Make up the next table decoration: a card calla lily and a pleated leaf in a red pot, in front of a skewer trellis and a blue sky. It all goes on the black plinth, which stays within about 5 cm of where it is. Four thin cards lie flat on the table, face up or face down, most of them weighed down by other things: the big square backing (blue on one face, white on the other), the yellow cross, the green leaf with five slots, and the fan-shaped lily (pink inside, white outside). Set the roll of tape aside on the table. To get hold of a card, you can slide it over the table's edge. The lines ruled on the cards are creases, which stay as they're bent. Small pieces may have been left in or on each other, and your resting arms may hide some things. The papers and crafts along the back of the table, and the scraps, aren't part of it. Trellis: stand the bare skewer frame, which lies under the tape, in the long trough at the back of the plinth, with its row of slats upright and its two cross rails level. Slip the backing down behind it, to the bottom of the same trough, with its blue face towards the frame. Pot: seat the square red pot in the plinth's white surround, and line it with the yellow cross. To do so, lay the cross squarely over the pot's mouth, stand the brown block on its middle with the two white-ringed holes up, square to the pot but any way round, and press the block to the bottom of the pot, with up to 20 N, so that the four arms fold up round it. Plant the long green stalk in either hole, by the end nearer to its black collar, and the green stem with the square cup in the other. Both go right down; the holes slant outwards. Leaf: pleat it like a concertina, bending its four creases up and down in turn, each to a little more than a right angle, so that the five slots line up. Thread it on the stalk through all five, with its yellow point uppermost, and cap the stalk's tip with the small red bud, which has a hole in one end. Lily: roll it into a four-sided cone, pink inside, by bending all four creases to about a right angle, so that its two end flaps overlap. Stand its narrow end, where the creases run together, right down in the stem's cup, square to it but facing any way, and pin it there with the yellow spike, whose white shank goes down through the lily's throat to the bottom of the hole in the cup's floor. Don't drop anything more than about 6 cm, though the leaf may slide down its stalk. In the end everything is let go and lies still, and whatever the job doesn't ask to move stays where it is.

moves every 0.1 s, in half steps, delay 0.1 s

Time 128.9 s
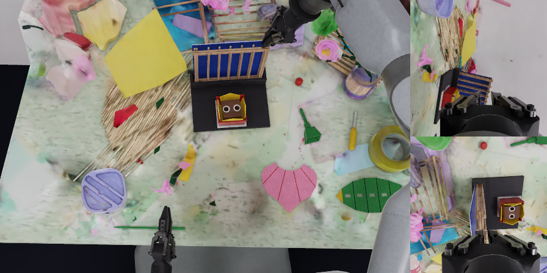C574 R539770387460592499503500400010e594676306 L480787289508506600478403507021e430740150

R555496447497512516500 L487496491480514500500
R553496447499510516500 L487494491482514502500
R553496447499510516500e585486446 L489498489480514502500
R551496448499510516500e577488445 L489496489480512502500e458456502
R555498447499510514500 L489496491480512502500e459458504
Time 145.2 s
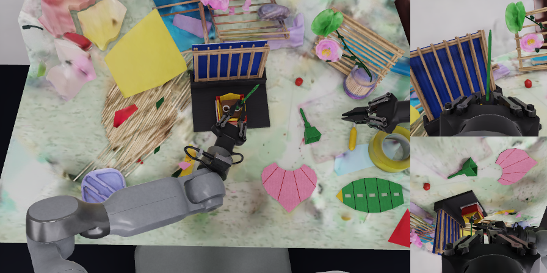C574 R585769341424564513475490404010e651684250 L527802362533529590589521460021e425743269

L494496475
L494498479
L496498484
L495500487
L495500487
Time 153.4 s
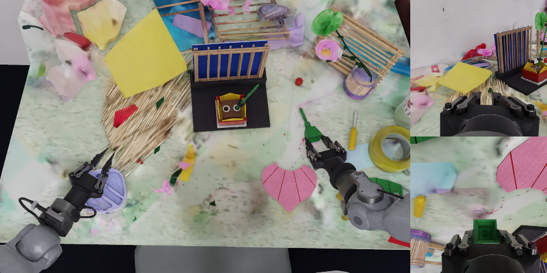C574 R577816343480565573403499474042e646698262 L443794326544529585586512451021e376704213

R452420500485530515490
R450424497485530515490
R448424497485528515490
R444424497485528515490
R444424499485528515490
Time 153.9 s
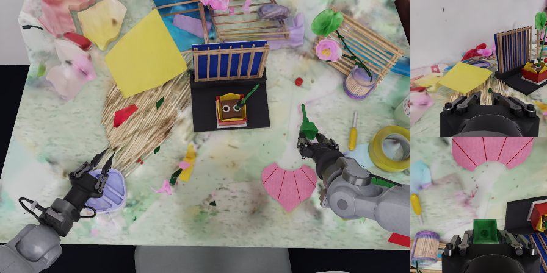C574 R569799341493576565401487504042e647694261 L443794326544529585586512451021e376704213

R444424499485528515490
R444422499485528515490
R444422499487526515490
R444424501487526513490
R448426499485528513490
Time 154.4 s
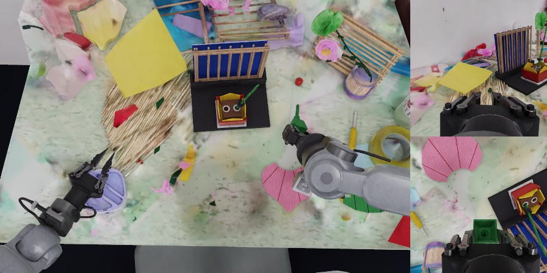C574 R557781337500586550410479537042e641691272 L443794326544529585586512451021e376704213

R446424501485528513490
R447424503485528513490e459460552
R445434507483528514490e455456552
R447442513483528512490
R444462521481526512490
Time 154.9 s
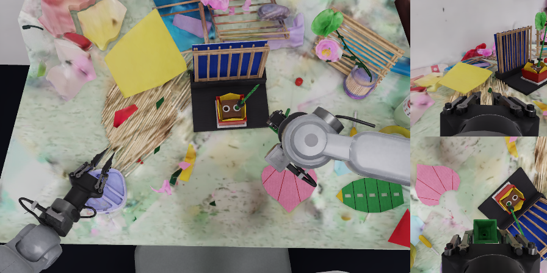C574 R547768336501594535424478561042e632685283 L443794326544529585586512451021e376704213

R439480526479524514490
R439504534477522514490e441476549
R438522538477520512490e437476548
R462516537486512505490
R461522535485510507490
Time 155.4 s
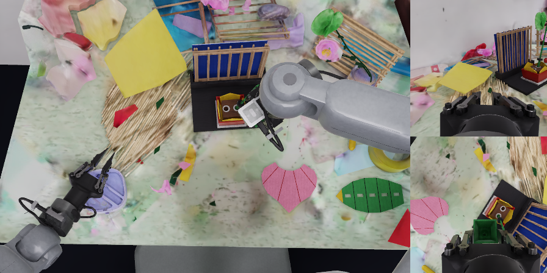C574 R532767343495599516441484579042e619681295 L443794326544529585586512451021e376704213

R453534534481514510490
R453534534481514510490e447496533
R451534534481512510490e441490533
R454532544481514508490
R456530540481514508490
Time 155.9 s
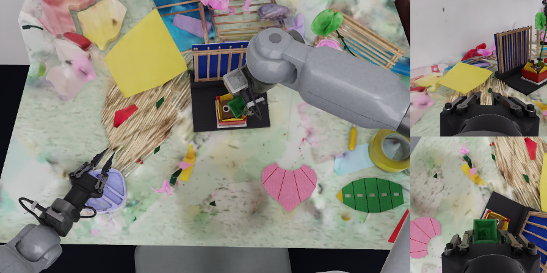C574 R521774352486599500452493587042e607683302 L443794326544529585586512451021e376704213

R455534530481512508490
R455530528481510508490e439510525
R460526524483510506490e440502523
R472522525490508503490
R483512514496504504490
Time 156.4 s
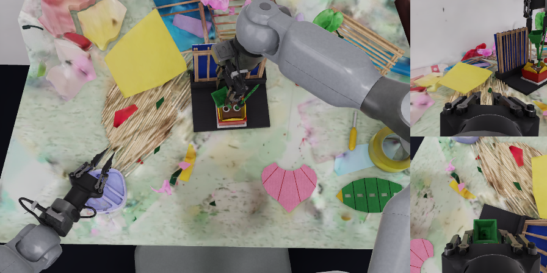C574 R512781359479597487460503592042e594686308 L443794326544529585586512451021e376704213

R491518505496502502490
R493518505496502502490e482498504
R494520503e482494504
R499516506498502500490
R497510506
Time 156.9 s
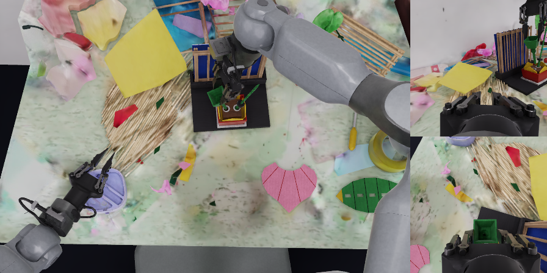C574 R510785360477596485462505592042e590688309 L443794326544529585586512451021e376704213

R497512506
R496514502498502500490
R496514504
R496510502e488492503
R496506500e490488503
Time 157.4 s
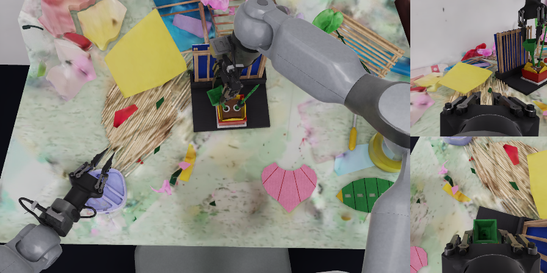C574 R510788361476596484463506593042e589689309 L443794326544529585586512451021e376704213

hold
R500498504
R498498502
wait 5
R504506502500502500490
R506512505500504496490
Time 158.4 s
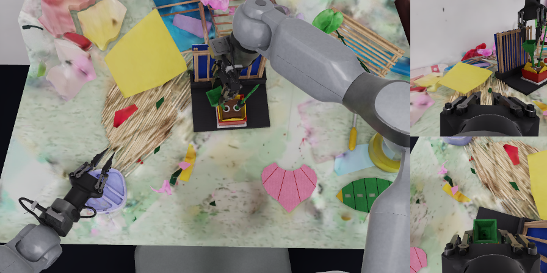C574 R510788361477596484463506593042e587688310 L443794326544529585586512451021e376704213

R508516503
R504516500
R504516498
R504516498
R506520499
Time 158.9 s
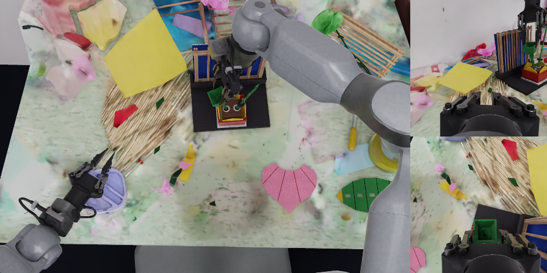C574 R511791362478596485465507593042e587688310 L443794326544529585586512451021e376704213

R508524501e498500500
R506520499e498496500
R506516499
R504512500
R504514500
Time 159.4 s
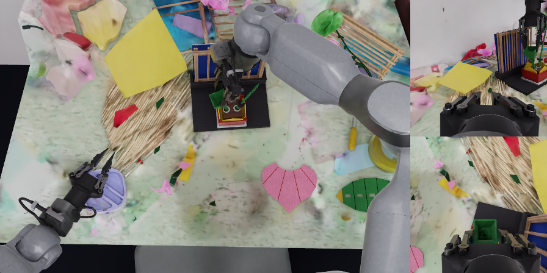C574 R512795362478596485465507593042e586689310 L443794326544529585586512451021e376704213

R506518499
R504512498
R504512498
R504514500
R504514498
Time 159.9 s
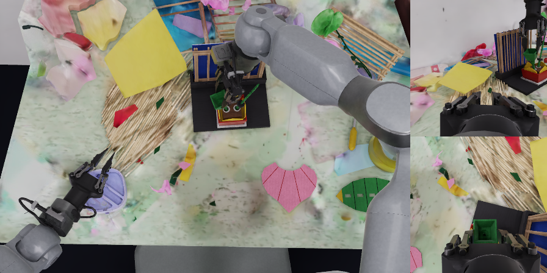C574 R512798362478596485465507593042e586690310 L443794326544529585586512451021e376704213

R502508498
R502504498
hold
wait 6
R500500500500500500516
R500500500500500500516
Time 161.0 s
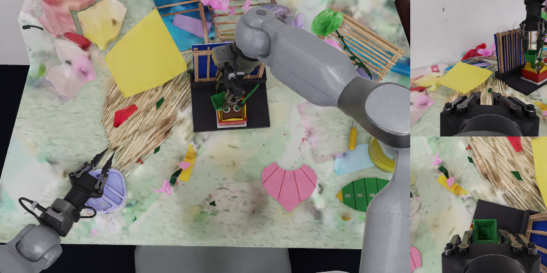C574 R513799362478596485465507593043e586691310 L443794326544529585586512451021e376704213

R500500500500500500513
hold
hold
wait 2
R509456507
R519412514
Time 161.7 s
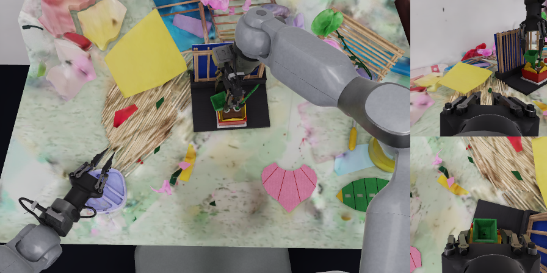C574 R513797361479596484464508593057e586690310 L443794326544529585586512451021e376704213

R514426519
R503468512
hold
R500500496
R500500496
hold
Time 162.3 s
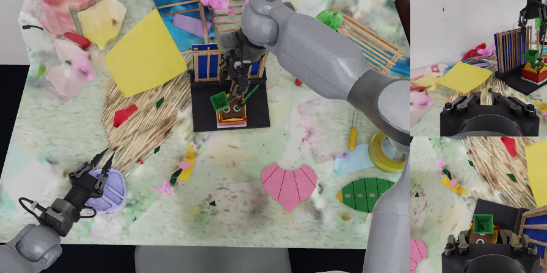C574 R515788364478596485464506593057e589685309 L443794326544529585586512451021e376704213

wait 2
R522498480502504498493
R542498458503508494493
R557494449503508494495
R537494471
R537494471504504498500
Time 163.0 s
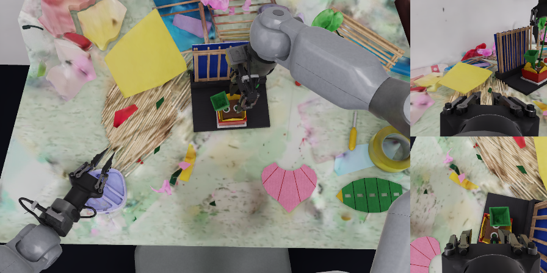C574 R523788355481597486469507595051e600682305 L443794326544529585586512451021e376704213

R546496462505506494500
R557494449503506494500e557466469
R535494473e532470481
R539494473504504496500
R548498464505506494500
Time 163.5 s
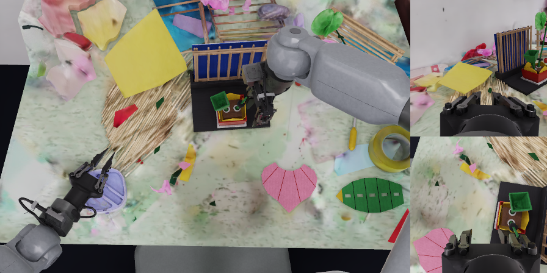C574 R533787346484598490474506596051e611677299 L443794326544529585586512451021e376704213

R559500453503506494500
R560502459502508496500
R562506462504508496500e546474462
R562510464504506496500e540470464
R565512468503504494500
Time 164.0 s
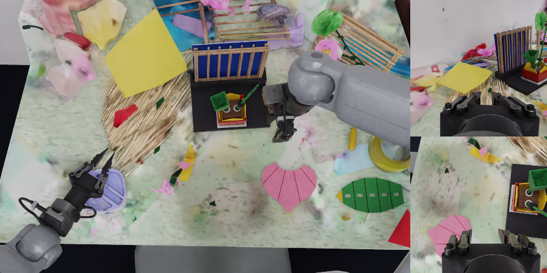C574 R547789335488599493480505598051e622674291 L443794326544529585586512451021e376704213

R567516474502506496500
R567520476502506496500
R566524478502506496500e533490465
R566526480e529488467
R568526482502504498500
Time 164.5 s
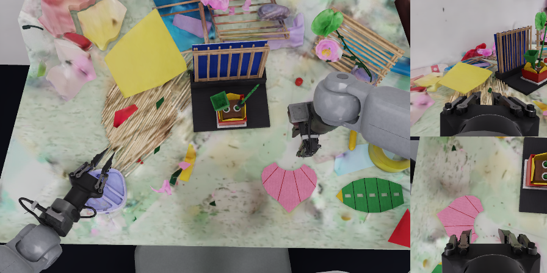C574 R564795328491599494484504599051e631672283 L443794326544529585586512451021e376704213

R543516490
R539518490502502498500
R551522489502502498500e521496474
R566528480502504498500e525496466
R543516490
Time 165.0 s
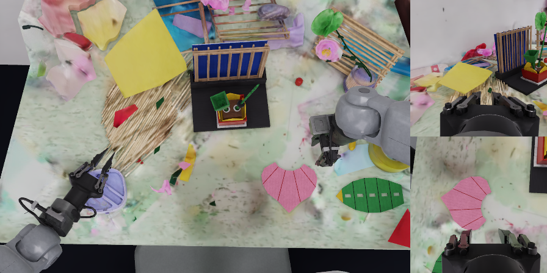C574 R575800325493600495486503599051e636672277 L443794326544529585586512451021e376704213

R541516490502504498500
R551522489
R566530480502504498500
R541518488
R539516488502504498500e512498481
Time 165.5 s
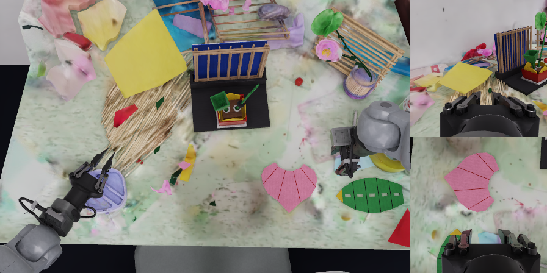C574 R589806320495600497489503599051e642674269 L443794326544529585586512451021e376704213

R551520489e514500475
R568528482500504496500
R543518492
R541518490502504498500
R553522489
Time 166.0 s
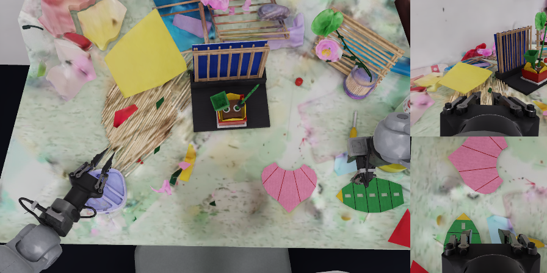C574 R600810317497600497491502600051e645675264 L443794326544529585586512451021e376704213

R562526482502506498500
R543518490502506498500
R533514493
R532512497
R535512495502504498500
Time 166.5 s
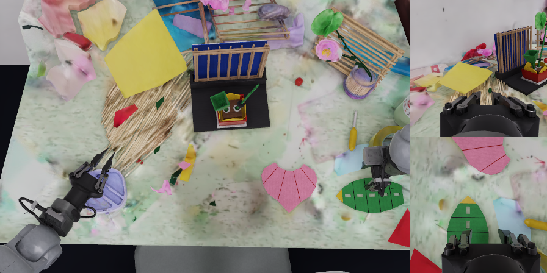C574 R612816313498600499493501600051e649678256 L443794326544529585586512451021e376704213

R527510494
R520508496
R518506500
R516506501
R514504501
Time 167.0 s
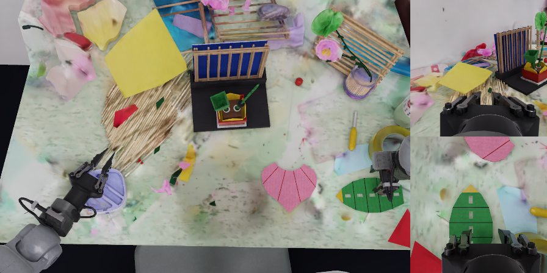C574 R616818312499600499495501600051e650680253 L443794326544529585586512451021e376704213

R512504499
R512504499
R512504499502502498500
R508502501
hold
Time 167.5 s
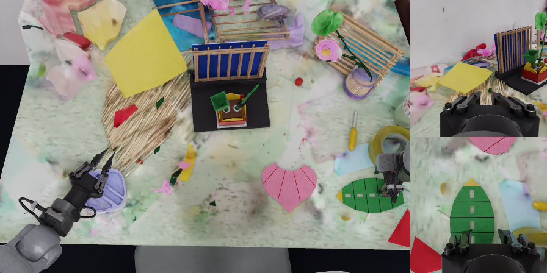C574 R619819311500600499495501600051e651681251 L443794326544529585586512451021e376704213

R499498506
R499498506
R500500504
hold
hold
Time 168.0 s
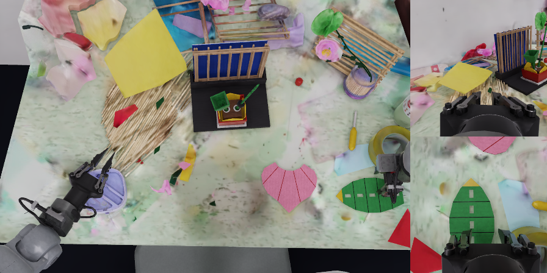C574 R619819311500600500496500600051e651681251 L443794326544529585586512451021e376704213

hold
R500516500
R500528500
R503532494
R501526494
R500520496
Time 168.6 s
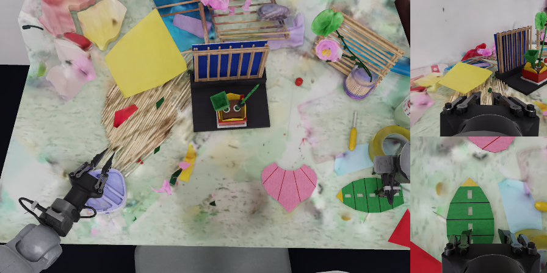C574 R619824311500600501496499600051e649681255 L443794326544529585586512451021e376704213

R500516498
R502514498
R500514498
R500512498
R500512500
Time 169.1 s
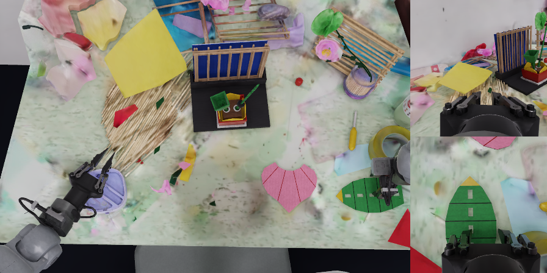C574 R619827311500600500496500600051e648681259 L443794326544529585586512451021e376704213

R500512500
R500506500498500500479
R500504498498500500479
R502502498500500502484
R502500498498500502487
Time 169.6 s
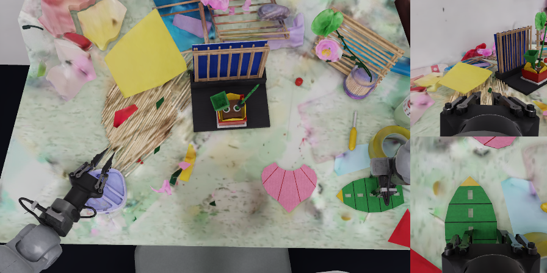C574 R619828311500600500495500600043e647681260 L443794326544529585586512451021e376704213

R504498496498500500487
R502498498500500500487
hold
Re497502506
Re497502508
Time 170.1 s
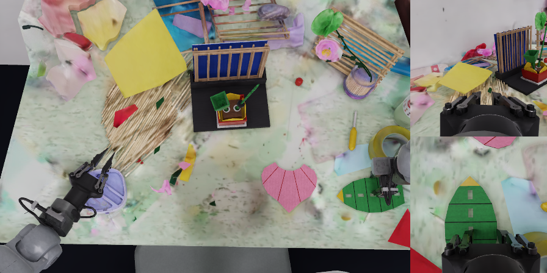C574 R619828311499600500496500600043e647681260 L443794326544529585586512451021e376704213

hold
hold
hold
R494470501
R488442501500502502490
R485436507502504504490
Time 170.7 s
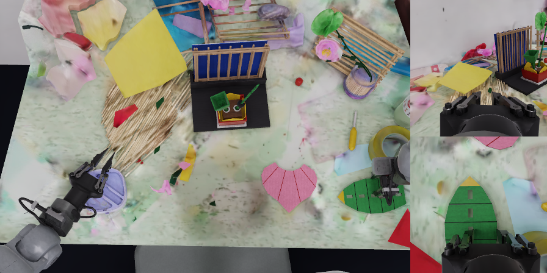C574 R619823310499600498495502600043e649681257 L443794326544529585586512451021e376704213

R463454509505510514490
R439470508506516521490
R442482503504514518490
R441482507504514520490
R435482508504516522490
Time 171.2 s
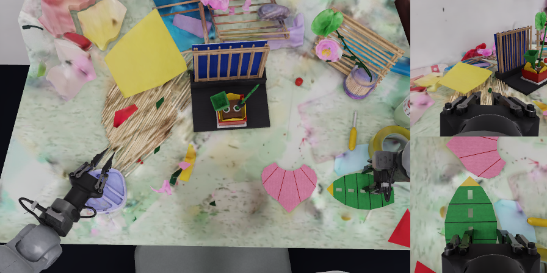C574 R608815311487599502504498600043e652683247 L443794326544529585586512451021e376704213

R439484508504514520490
R441484505504514518490 L525498486497502492500
R440486502504514520490 L553498471494502483500
R438486502504514520490 L568500462494502481500
R438486502502514520490 L568500460494500481500
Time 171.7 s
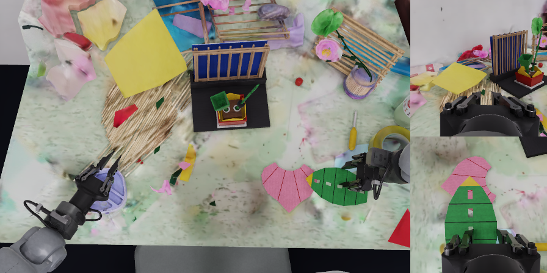C574 R592811314469595509517496598043e653686242 L449793323546528584587505450021e376705213

R436486500502514520490 L568500462492500481500
R440486500502514520490 L568500462492502481500
R438486500502514520490 L566498462494502481500e505524492
R438486502504514520490 L564500462492500481500e507528491
R438486500504512518490 L563496466492500481500
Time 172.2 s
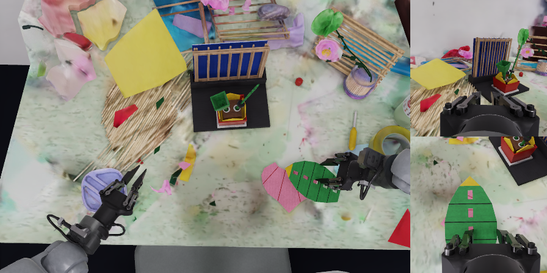C574 R576806315454587517531497595043e654687241 L465793314551525582586488450021e377709214

R438486498502514520490 L565494466494500481500
R436486498502514520490 L566496464494500479500
R440488498502512518490 L566500460492500481500
R438490496500512518490 L564500464492500481500
R438490496500512520490 L566496462494500481500
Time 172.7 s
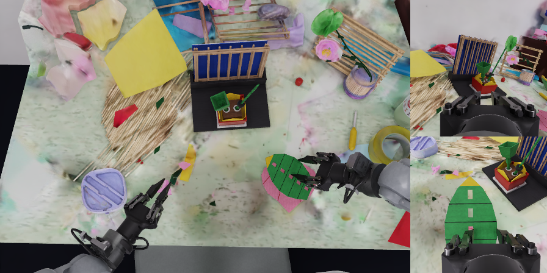C574 R560802317442576527543501590043e653686245 L481792306555521581582471451021e380716214

R438490494502510518490 L564500462492500481500e515542485
R440492494502512518490 L564500462492502481500e518546480
R436490494500512520490 L563496466494500481500
R438492494500510518490 L561496466494500481500
R434490496502512518490 L565498472494500483500
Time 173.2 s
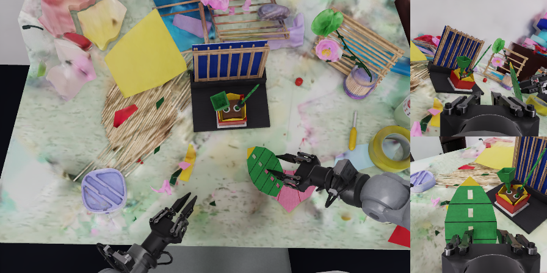C574 R544797319433563538553506584043e650684255 L497792297558516579576455453021e384727212

R432490494500512520490 L562502478493500485500e530550483
R437494488498510518490 L556502483495500486500e530548475
R463502491499504508490 L527502492497500492500
R483506488 L517504510
R498504496 L518504524
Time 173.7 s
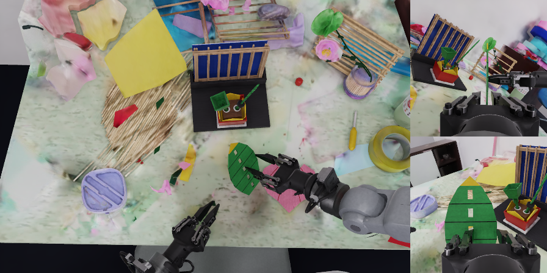C574 R532795319428554545559513580043e645686266 L510792293561514578571445455021e390737210

L520502528
L514502523e517522490
L510504519e516520483
L507502513
L505502511
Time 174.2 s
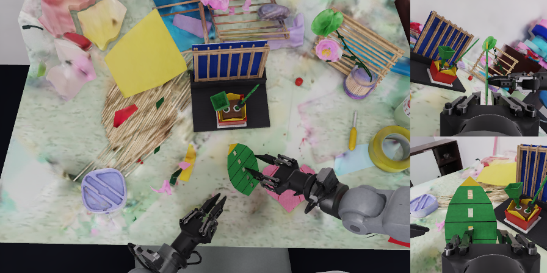C574 R532795319428554545559513580043e645686266 L514793298560513579571445455021e393742210

L507502509
L507502511
L507500513
L505500513e511512489
L501500508e507508487
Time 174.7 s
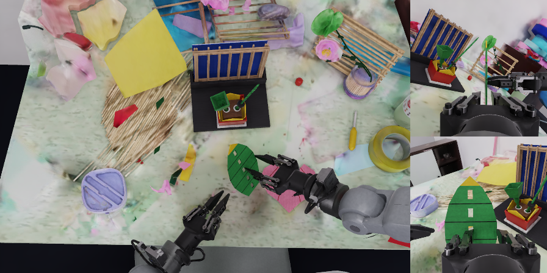C574 R532795319428554544559513580043e645686266 L516793300561513578570445455021e395744210

hold
hold
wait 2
L513500513
L524502522500498500500
L518498522
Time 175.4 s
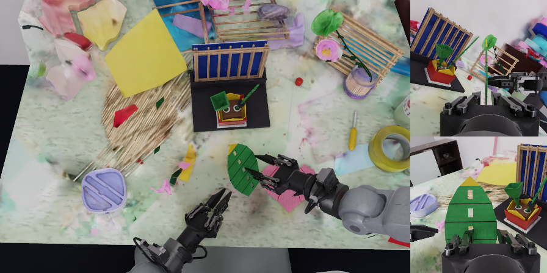C574 R532795319428554544559513580043e645686266 L519793302560513579571445456021e397746210

L512502519
L510504521
L510500523
L505502514e510510499
L503502512e510510497
